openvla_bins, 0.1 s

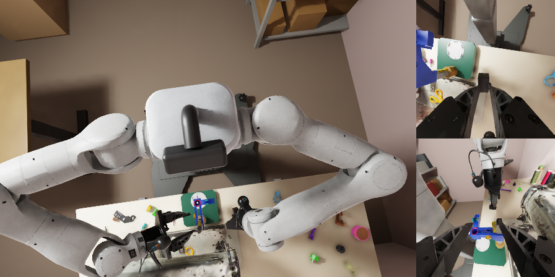R -59 280 789, 81 -17 56, 22 98 -1, 58. L 109 287 904, -19 16 97, 93 -27 23, 20. Camera 1047, 0 -16 -99

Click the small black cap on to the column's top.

143 122 123 148 114 136 178 124 117 115 139 112 134 0
